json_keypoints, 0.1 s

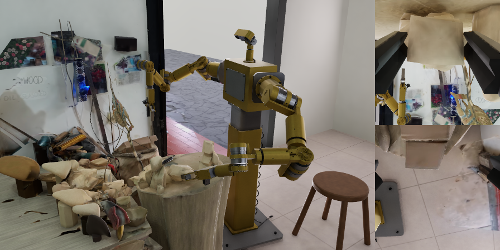R 437 -459 86, 3 1 -100, 2 -100 -1, 91. L 463 391 91, 22 -85 -47, 97 25 0, 52. Camera 939 1677 841, -32 -88 -34, -94 34 0
{"right": {"points": [433.2, -459.9, 205.8, 435.6, -403.2, 86.4, 437.4, -514.2, 85.3]}, "left": {"points": [436.1, 493.9, 147.5, 498.0, 400.5, 91.5, 427.9, 382.2, 91.2]}}

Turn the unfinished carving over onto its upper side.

{"right": {"points": [433.2, -460.1, 205.7, 435.7, -403.5, 86.3, 437.5, -514.4, 85.3]}, "left": {"points": [433.6, 502.9, 134.1, 475.7, 407.2, 72.9, 443.0, 398.8, 73.0]}}
